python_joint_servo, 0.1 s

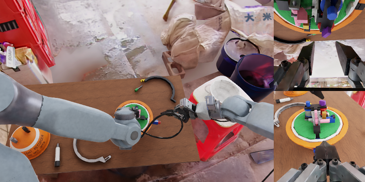R joints -138 -22 74 106 66 10 -33, 422 -110 602, 21 85 -49, 97 -23 0, 0. L joints 118 72 -74 -126 21 23 52, 455 42 618, 62 -5 -78, 8 100 0, 33. Camera 103 31 1381, 50 -4 -87, -8 -100 0
right.servo_j([-2.407, -0.376, 1.285, 1.848, 1.156, 0.180, -0.578])
right.gripper.move(0.000)
left.servo_j([2.065, 1.254, -1.291, -2.199, 0.358, 0.394, 0.913])
left.gripper.move(0.033)

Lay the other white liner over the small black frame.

left.servo_j([2.026, 1.240, -1.312, -2.205, 0.335, 0.370, 0.929])
left.gripper.move(0.034)
